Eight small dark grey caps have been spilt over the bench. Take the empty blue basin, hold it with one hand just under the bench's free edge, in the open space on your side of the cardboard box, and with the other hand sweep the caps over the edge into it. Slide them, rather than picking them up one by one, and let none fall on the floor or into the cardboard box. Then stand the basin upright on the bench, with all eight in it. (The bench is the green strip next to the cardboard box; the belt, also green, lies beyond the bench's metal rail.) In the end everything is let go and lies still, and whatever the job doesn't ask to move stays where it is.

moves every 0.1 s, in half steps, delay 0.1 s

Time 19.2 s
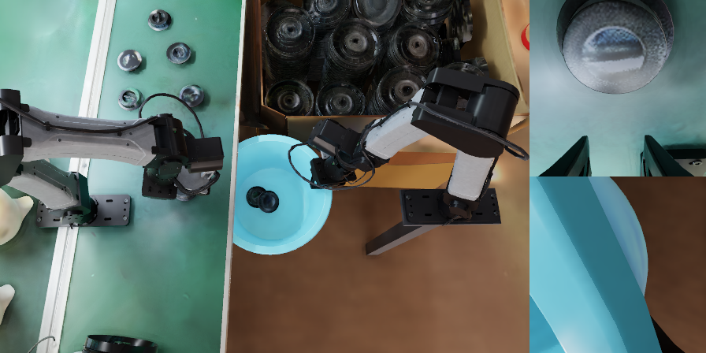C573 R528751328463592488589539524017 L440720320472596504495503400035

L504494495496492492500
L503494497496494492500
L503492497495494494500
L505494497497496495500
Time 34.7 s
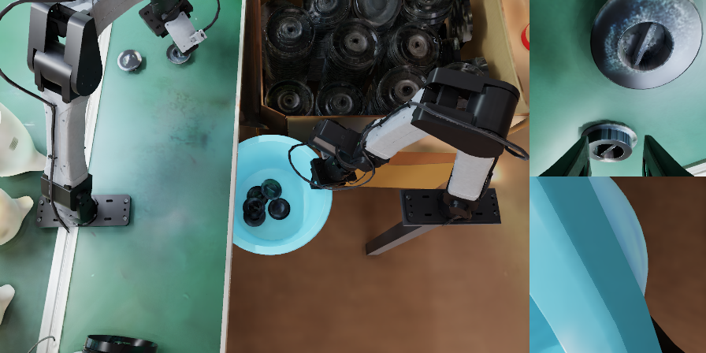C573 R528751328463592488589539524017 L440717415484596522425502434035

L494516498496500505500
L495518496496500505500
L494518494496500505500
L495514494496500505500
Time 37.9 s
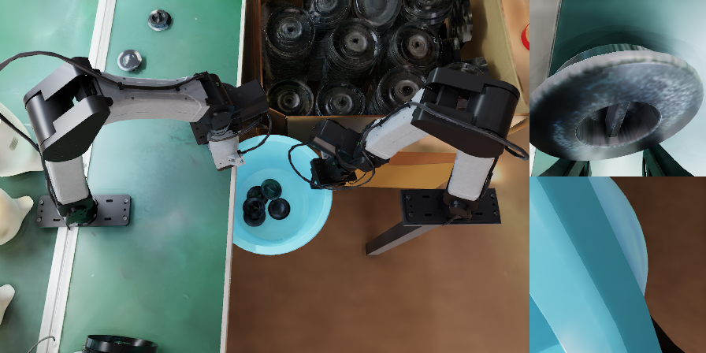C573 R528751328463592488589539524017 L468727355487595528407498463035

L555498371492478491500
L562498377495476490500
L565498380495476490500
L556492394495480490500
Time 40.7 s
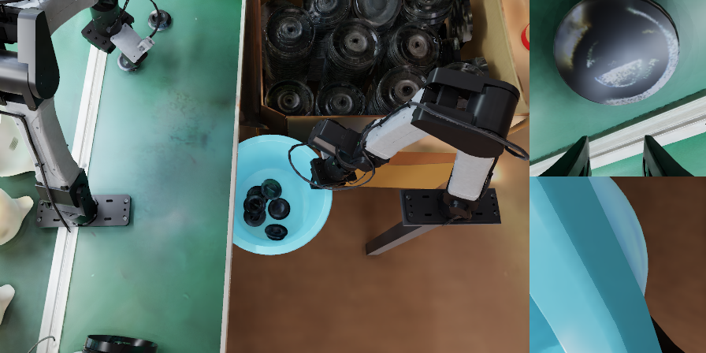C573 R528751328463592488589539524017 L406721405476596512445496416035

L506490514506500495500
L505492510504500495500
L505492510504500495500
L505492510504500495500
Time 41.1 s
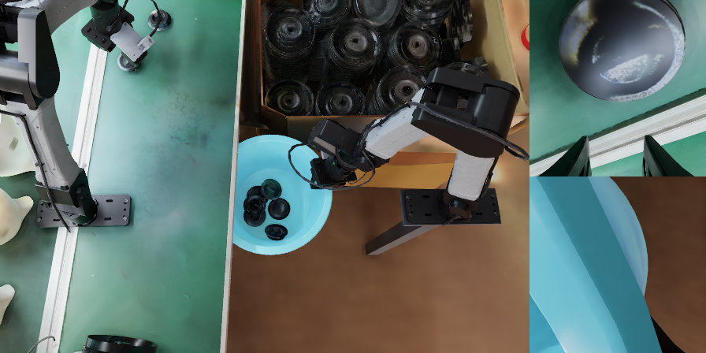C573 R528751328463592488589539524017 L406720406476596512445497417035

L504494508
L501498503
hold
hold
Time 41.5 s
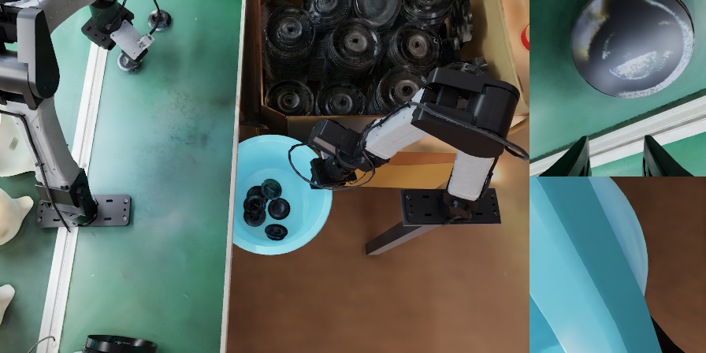C573 R528751328463592488589539524017 L406720407477597513445499417035

hold
hold
L502512501
L502526501
L505534491
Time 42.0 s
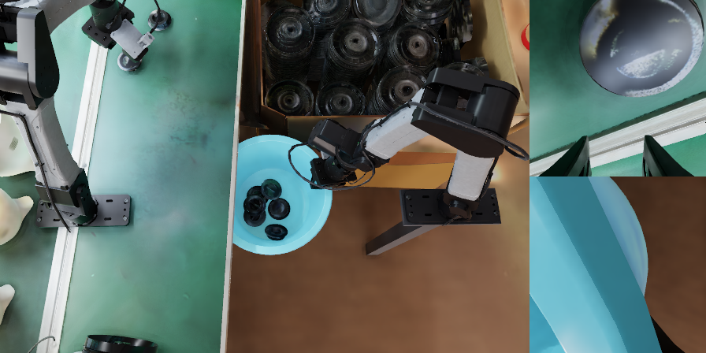C573 R528751328463592488589539524017 L407720408478596515445500417035

L505544477493500502500
L513542464491500501500
L518538462491500501500
L526530458493500502500
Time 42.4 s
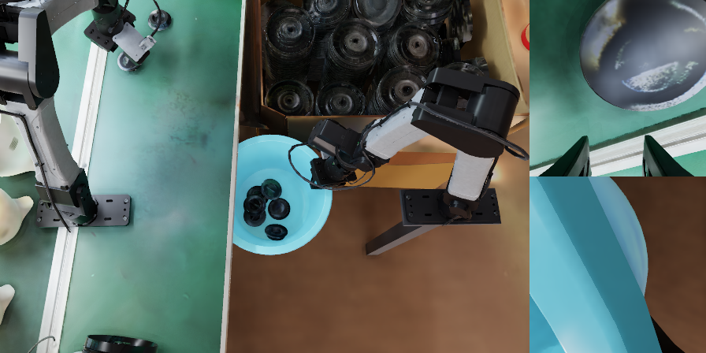C573 R528751328463592488589539524017 L407723408478596516445502417035

L533520456
L544512440497508501500
L555504425497514501500
L573496410500522500500
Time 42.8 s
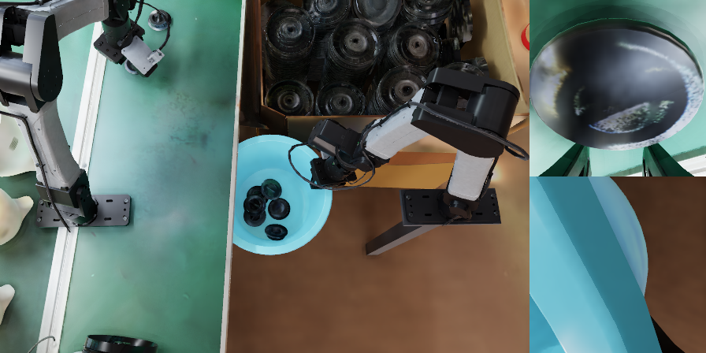C573 R528751328463592488589539524017 L412727401478596515442499419035

L583498403500528500500
L586496399500528500500
L586498399500526500500
L586500399501514498500
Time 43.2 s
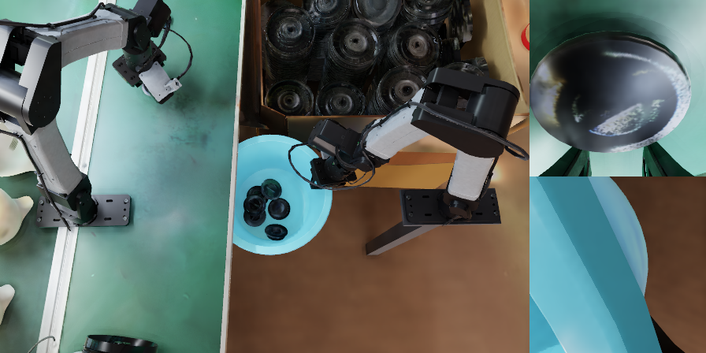C573 R528751328463592488589539524017 L426727387481596518428499430035

L582498400
L579498401501494498500
L576498400503490499500
L571498394502488501500
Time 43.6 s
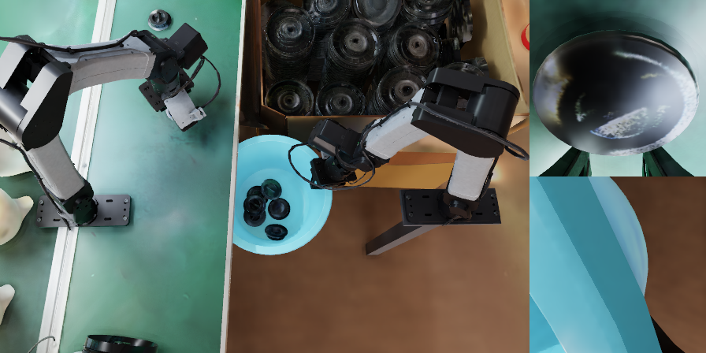C573 R528751328463592488589539524017 L442727372484597521422500437035

L572500393500486500500
L569500396502486501500
L573500401502484501500
L578500405502484501500
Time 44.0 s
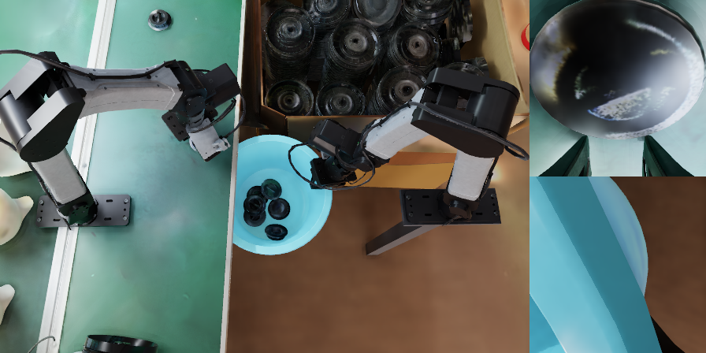C573 R528751328463592488589539524017 L456727355484597521421500438035

L581504404500484500500
L577504403500486500500
L579504403501486498500
L574504404503486499500
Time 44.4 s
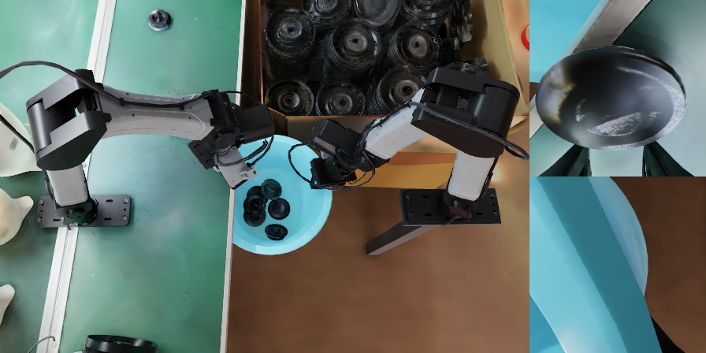C573 R528751328463592488589539524017 L470726339484597520422500437035

L572504405502486501500
L559496418502488501500
L551490432502488501500
L524460464502490501500
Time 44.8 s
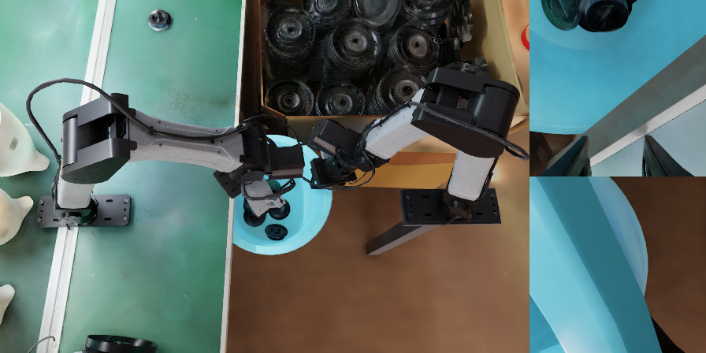C573 R528751328463592488589539524017 L482726326484597520423501437035

L506436489502490501500
L477444539502492501500
L463458578504492495500
L436468622506492495500
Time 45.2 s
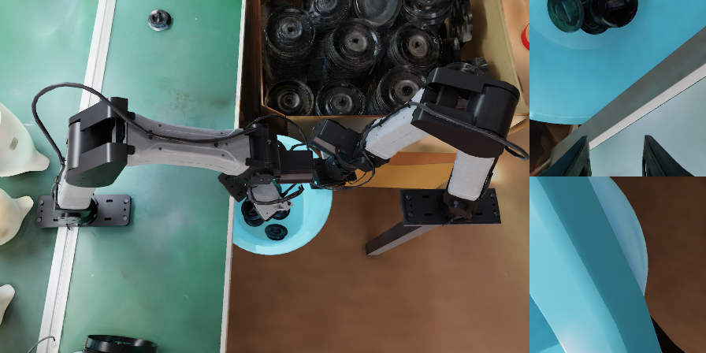C573 R528751328463592488589539524017 L484719325482596519426500433035

L418480642506496500500
L413488649508502502500
L411492650510506503500
L409490649511508506500
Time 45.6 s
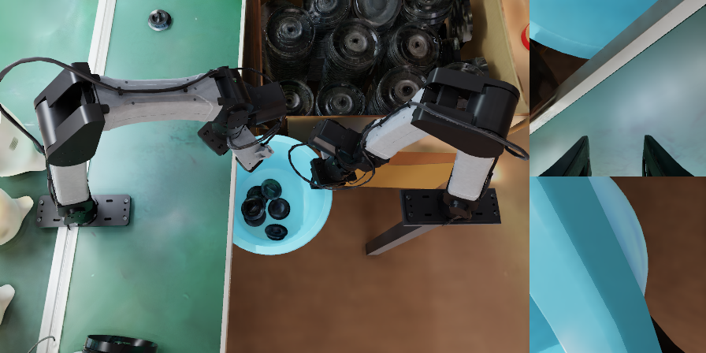C573 R528751328463592488589539524017 L473717349484597518433503426035

L407488647510508507500
L410490646510508507500
L412490646508510507500
L416490647508510507500
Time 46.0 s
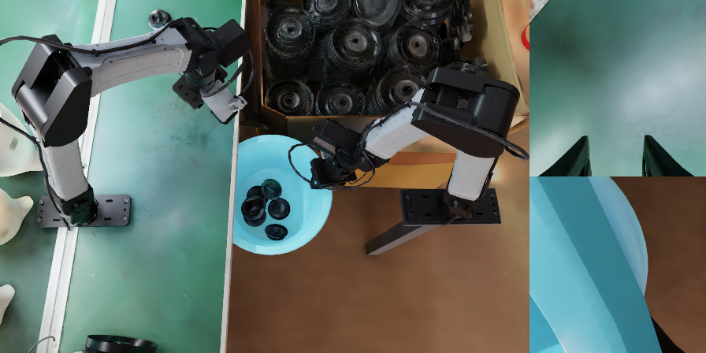C573 R528751328463592488589539524017 L458716374485597521435506424035

L421494651506508506500
L420504649504508508500
L422506647504506508500
L425504646505506506500
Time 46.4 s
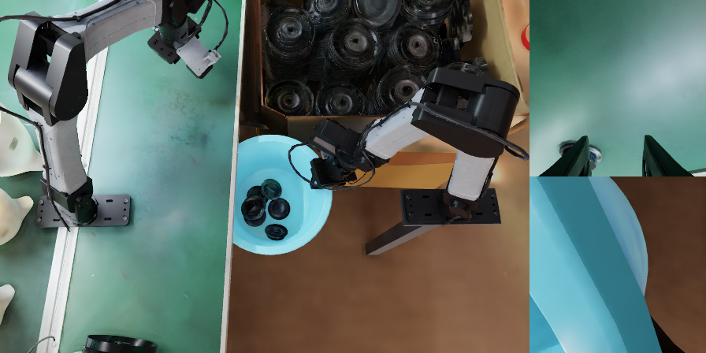C573 R528751328463592488589539524017 L444715401485596525437510423035

L425504646503506505500
L432514629501506504500
L440524611499504504500
L459534577497506503500
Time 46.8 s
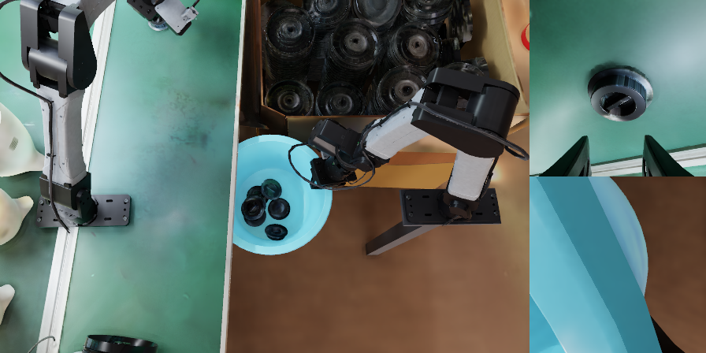C573 R528751328463592488589539524017 L431714428484594530439514422035

L472538554495506503500
L488528524495504503500
L498520506495504503500
L501512496495502503500
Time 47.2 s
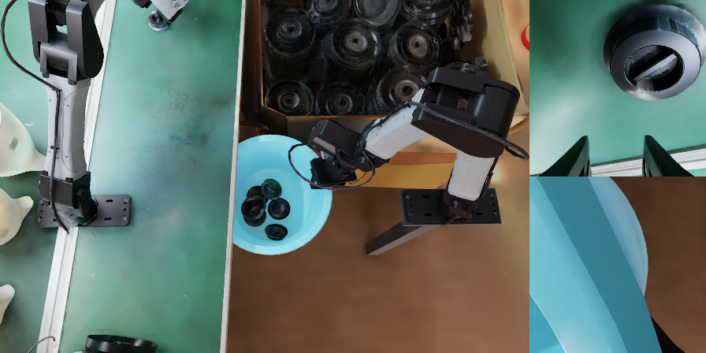C573 R528751328463592488589539524017 L426718438484594531438514423035

L503510497
L502512494
L502516492493502502500
L502516492
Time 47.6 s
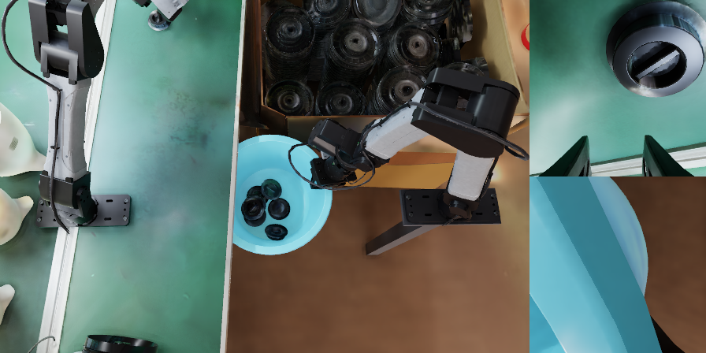C573 R528751328463592488589539524017 L426717438484594531437514423035

L503508497
hold
hold
hold
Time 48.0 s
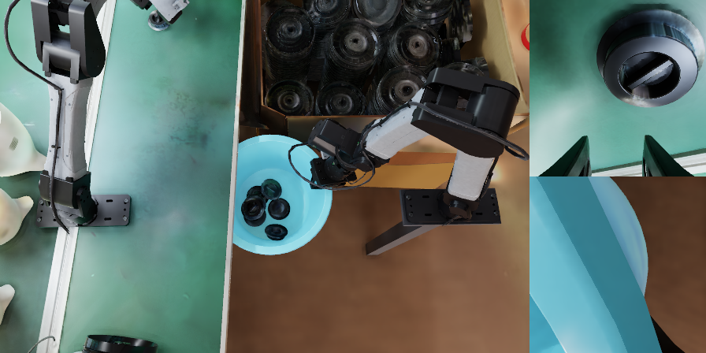C573 R528751328463592488589539524017 L426719437483594529437512423035

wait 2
L503514499
L503530497
L502540492
L500546487
L503536484
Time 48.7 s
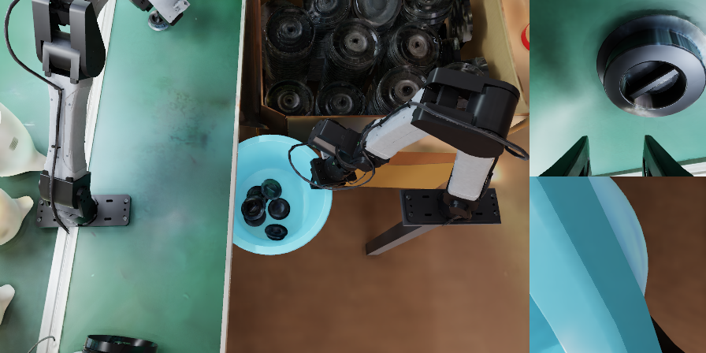C573 R528751328463592488589539524017 L426722437483594529437512423035

L504530482495498503500
L506522481
L508514482
L510514476495500503500
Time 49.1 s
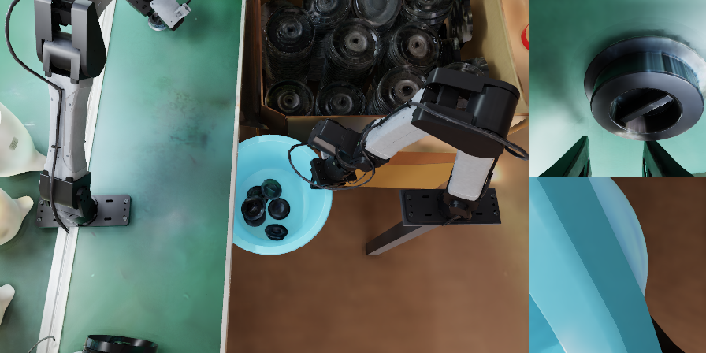C573 R528751328463592488589539524017 L426725436482594528437511423035

L515512467493500502500
L526508443491504503500
L535504423488508505500
L548498395484514503500
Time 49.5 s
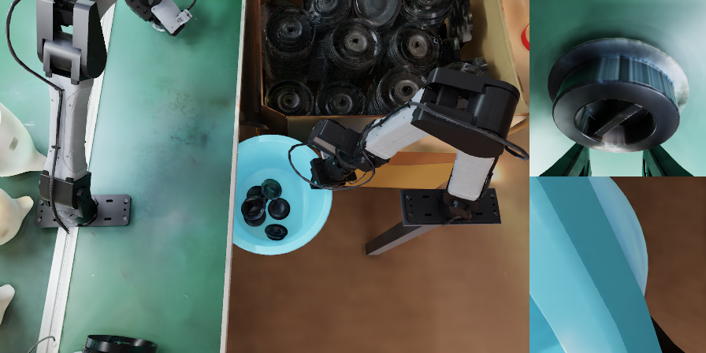C573 R528751328463592488589539524017 L426727434480594526436508423035

L552498382484516503500
L554496375488518498500
L557498371491520495500
L561496374495522494500
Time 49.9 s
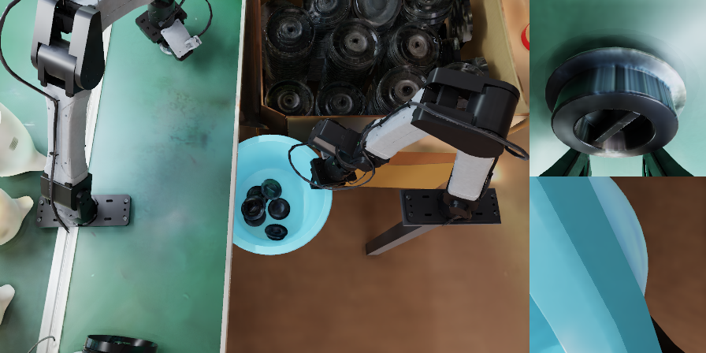C573 R528751328463592488589539524017 L434727415479596520428498431035

L562496377497522495500
L561496379497524495500
L563496381499524496500
L561498381499526496500
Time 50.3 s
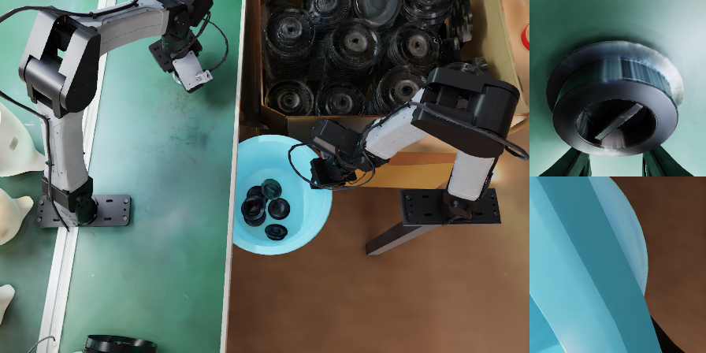C573 R528751328463592488589539524017 L445727396483596521418498443035

L560496383499526496500
L556496381499518496500
L556500377499510496500
L554498381
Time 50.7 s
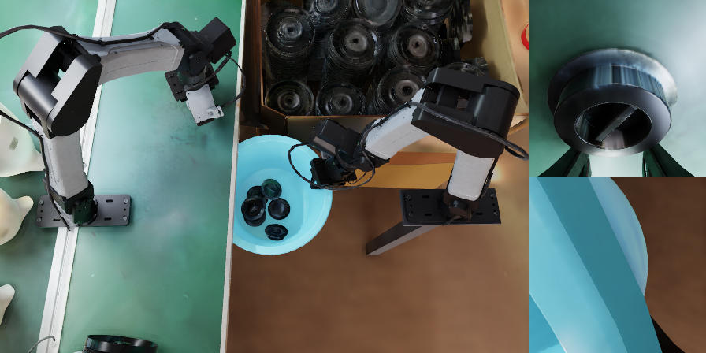C573 R528751328463592488589539524017 L455727378486596524410497457035

L552502374497494495500
L550502375498490493500
L546500374498488493500
L543498377500486494500
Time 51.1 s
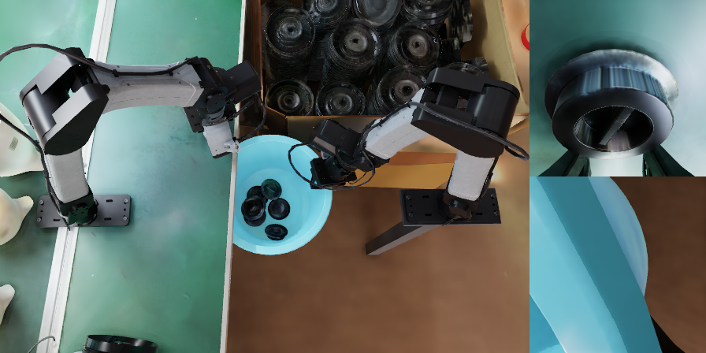C573 R528751328463592488589539524017 L467727359488596525408498461035

L542498381499484496500
L544498382500482494500
L549498390502478494500
L552498395502478494500
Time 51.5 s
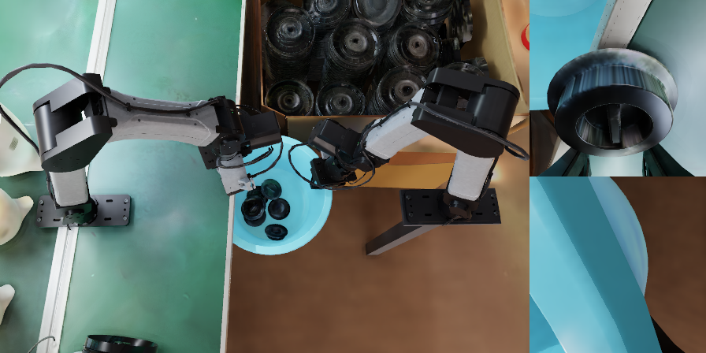C573 R528751328463592488589539524017 L475727338487596524408498461035

L553500397502480494500
L545488416502482494500
L536478432502484494500
L515450459501486492500
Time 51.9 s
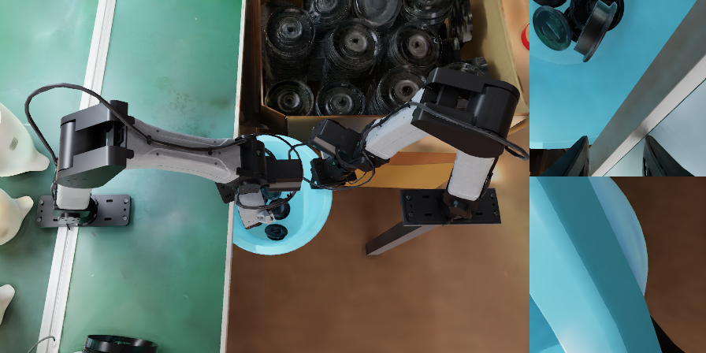C573 R528751328463592488589539524017 L483726321486596524409498458035

L500430473501486492500
L461432456495482488500
L439434433492476479500
L404444405486470477500
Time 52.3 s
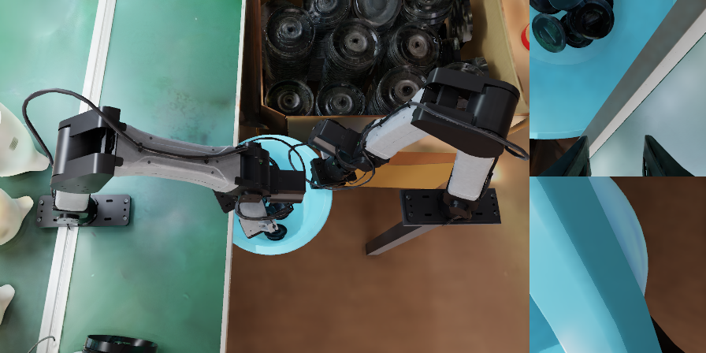C573 R528751328463592488589539524017 L480719315485596522412498453035

L381462391483464480500
L372474386481458481500
L373476384479456481500
L384478396480456483500
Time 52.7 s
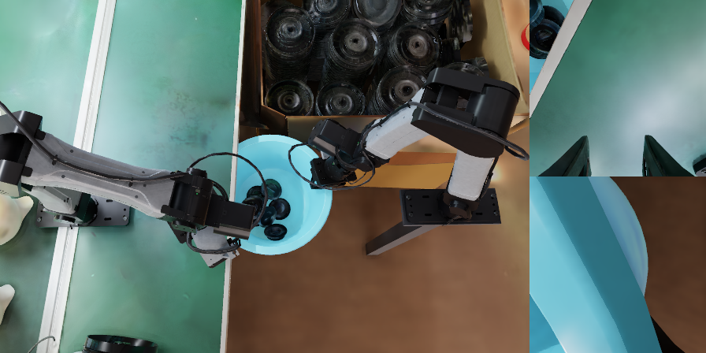C573 R528751328463592488589539524017 L461712297493599513417501444035

L395482408481456486500
L417490432484458491500
L432494449487464494500
L455500475492472498500
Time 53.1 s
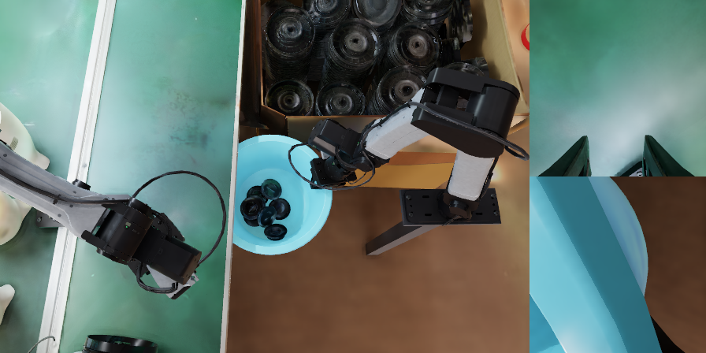C573 R528751328463592488589539524017 L447708282500600503426502433035

L473502492496480499500
L484504503500486500500
L486504504500490500500
L488504505500494500500
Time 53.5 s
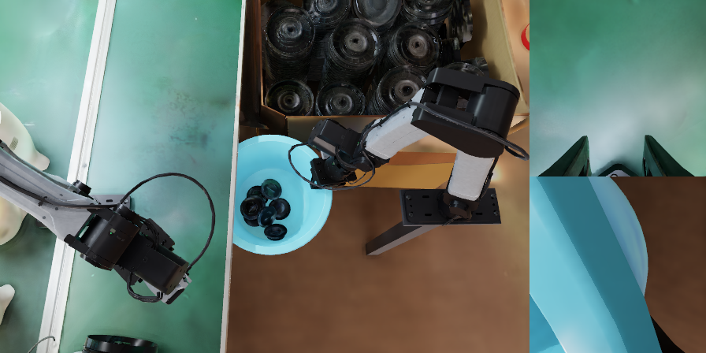C573 R528751328463592488589539524017 L444708279501600500431501427035

L488504505
L490502505
L495502503
hold
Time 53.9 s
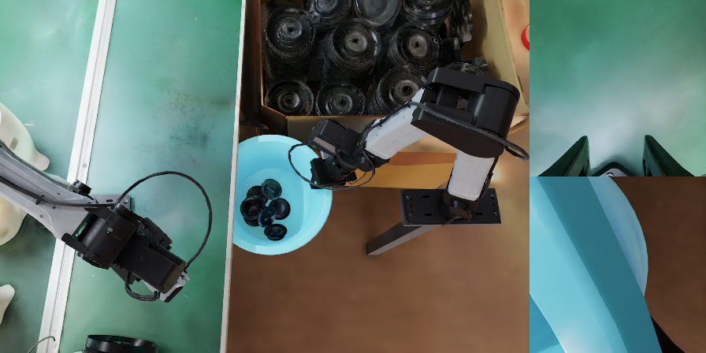C573 R528751328463592488589539524017 L442708279500600500433501426035

hold
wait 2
R520500498
R539502496
R569502488
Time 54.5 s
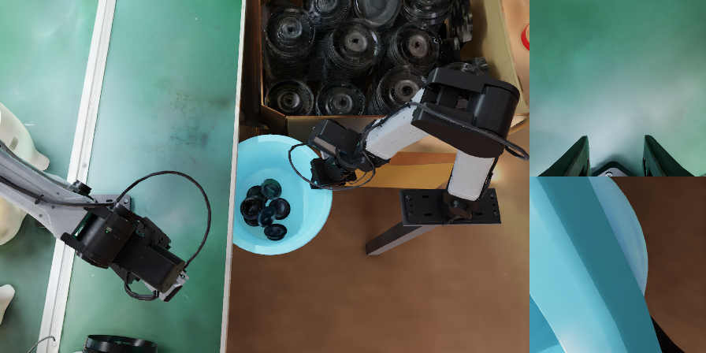C573 R528751328462592488589539525017 L442708280500600500433501425035

R590504487501498496490
R597504486
R597504486
R574472490
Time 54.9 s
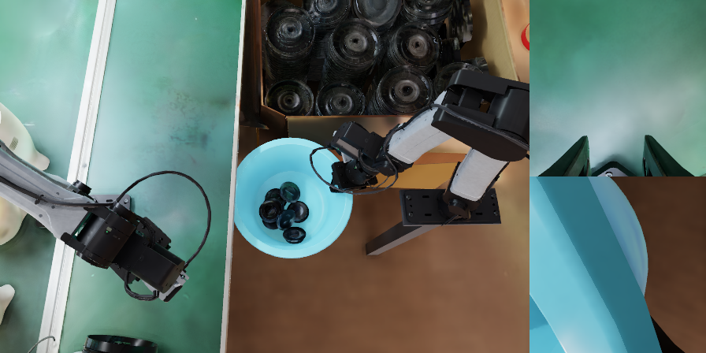C573 R541752326463592489589538524017 L442708280500600500433501425035

R556442490
R523402495500494506490
R501380498501496511490
R484364503500496513490
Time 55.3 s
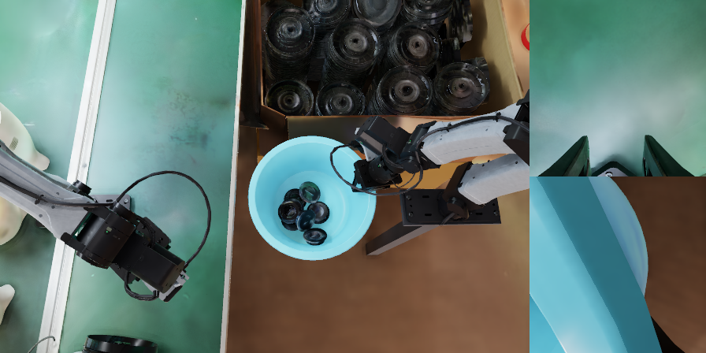C573 R551743324466593488590536523017 L442708280500600500433501425035

R469354513503498516490
R468350515503498516490
R476354511502498513490
R472358510500500513490
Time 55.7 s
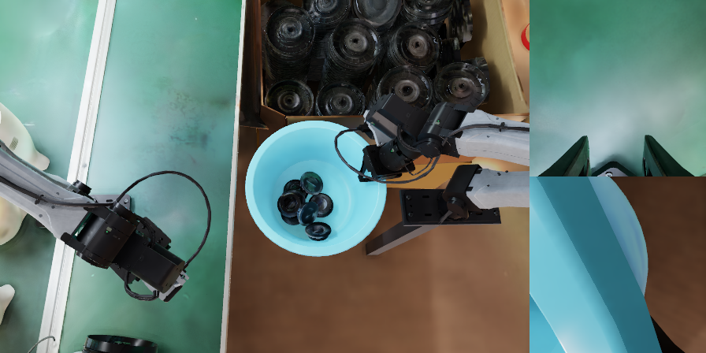C573 R550718324463592487589539524017 L442708280500600500433501425035

R465358512500502513490
R430382528501508511490
R399406540499514508490
R373454550495522503490
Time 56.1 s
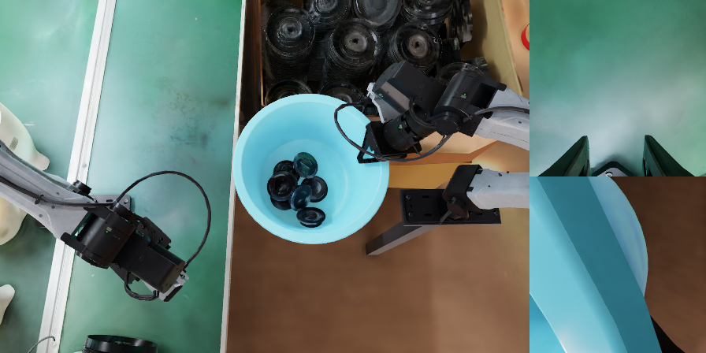C573 R543696327457590489587544523017 L442708280500600500433501425035

R364484553496528499490
R359500560499532497490
R361504563499534496490
R357502568501534496490
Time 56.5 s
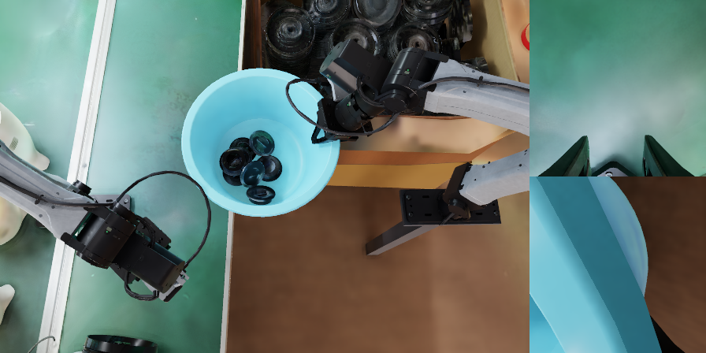C573 R519692335455589491588546513017 L442708280500600500433501425035

R356500570503534499490
R354500571504534499490
R354500571506534500490
R364502566506534500490
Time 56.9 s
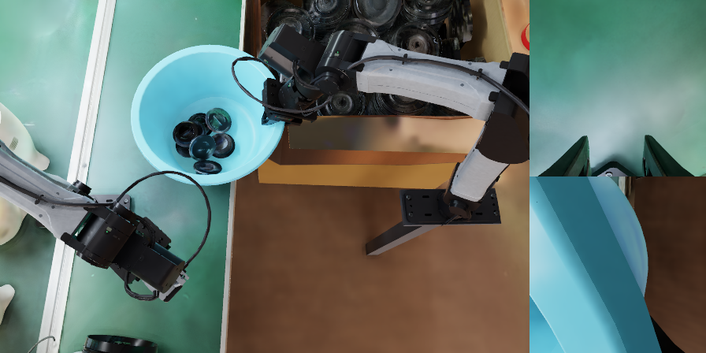C573 R495693346454589496589546500017 L442708280500600500433501425035

R378508562507532498490
R414526546505526497490
R440544536507520498490
R472546523508514496490
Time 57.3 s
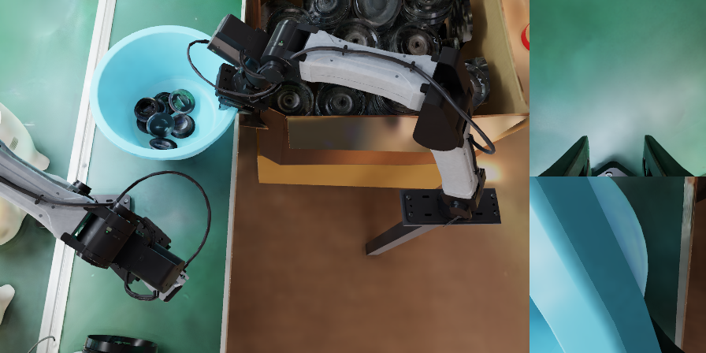C573 R476696353454589501588546488017 L442708280500600500433501425035

R482540517509510499490
R491526514509506499490
R499528510508504496490
R508536507507504492490
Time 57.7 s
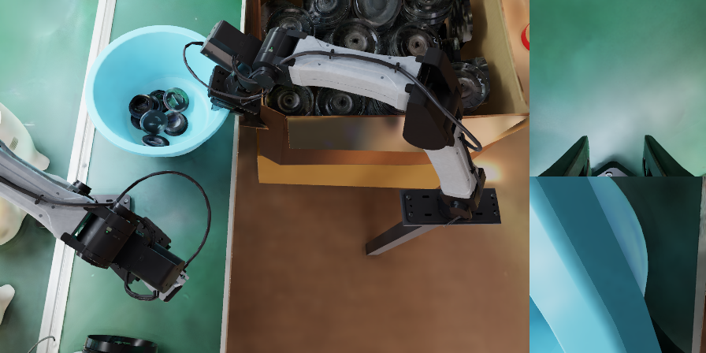C573 R472700355452588503586548485017 L442708280500600500433501426035

R506538506507504492490
R506530508506504494540
R504524508508504494540
R509526505507504492530
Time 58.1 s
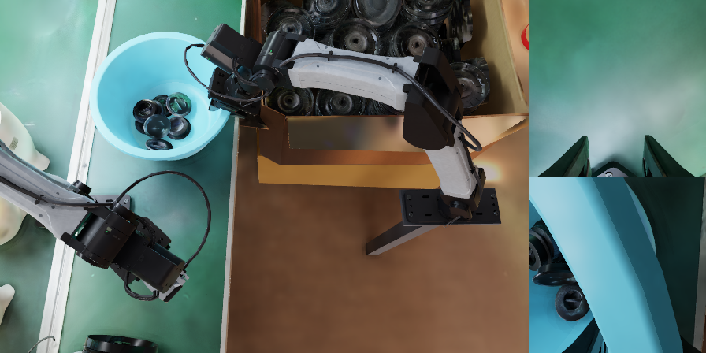C573 R472702355450587504586550486042 L442708280500600500433501426035

R516530503504504487500
R518530504504504487500
R518530504504504487500
R516530501504504487500
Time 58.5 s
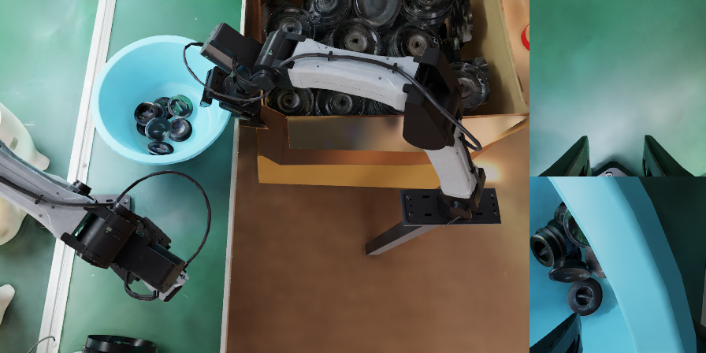C573 R471701356450586504585550486058 L442708280500600500433501426035

R516528503504504489500
R511524504503504490500
R509518505502502494500
R503512503
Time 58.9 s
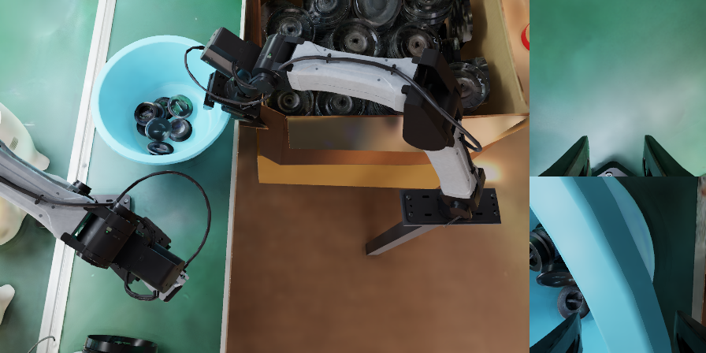C573 R473703356453588506587547486058 L442708280500600500433501426035

R502512501
R499508502
R500508500
R500506500
R498506499
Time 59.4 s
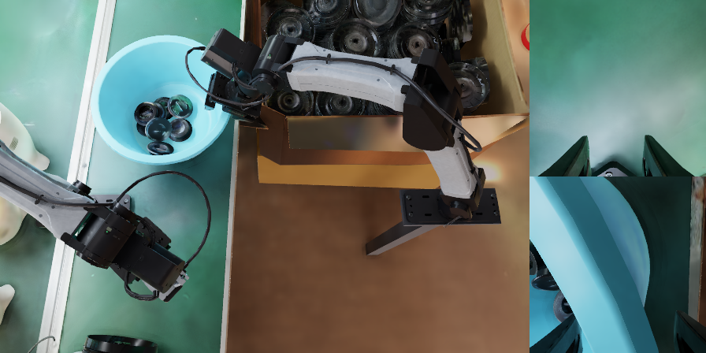C573 R473704356454589507587546486058 L442708280500600500433501426035

hold
hold
hold
R497496501
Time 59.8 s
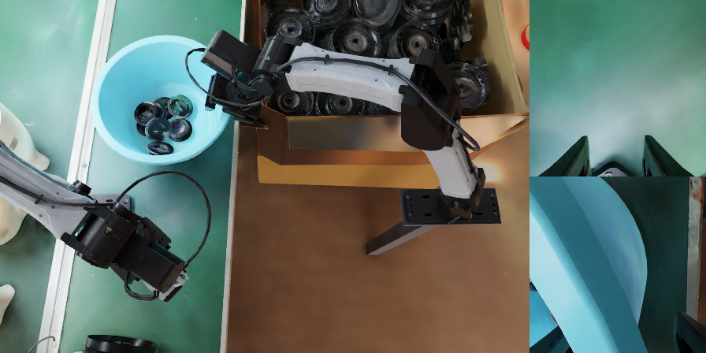C573 R473705356455589506588546486058 L442708280500600500433501426035

R497496501
hold
R497496501
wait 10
R511476499
R521456498
R540418494
R550378493
R569354494505500512500
R584354499507500517500
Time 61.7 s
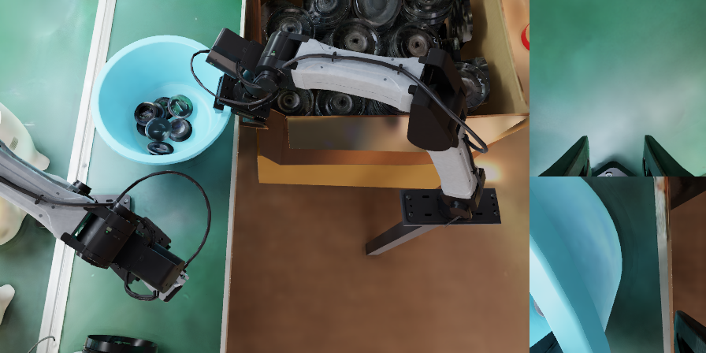C573 R480700353460592504590540485058 L442708280500600500433501426035

R592398502505500512500
R593448498
R563486495
R540498494
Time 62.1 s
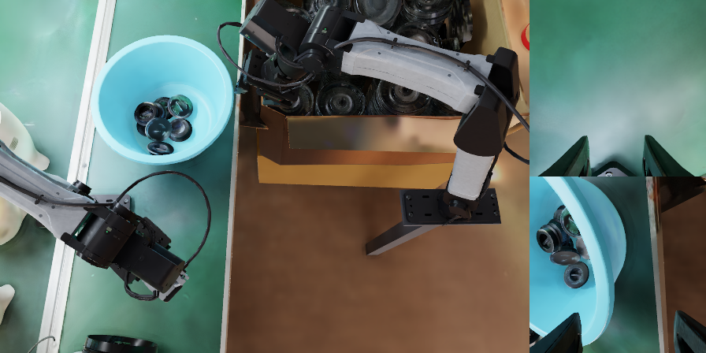C573 R491684354454588507587547485058 L442708280500600500433501426035

R523494493
R521490494
R521488494
R523490495
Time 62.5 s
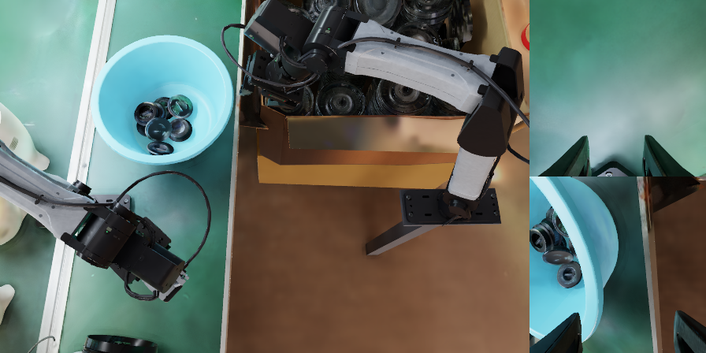C573 R493685354455589506588546485058 L442708280500600500433501426035

R518488497
R511490499
R504496499
hold
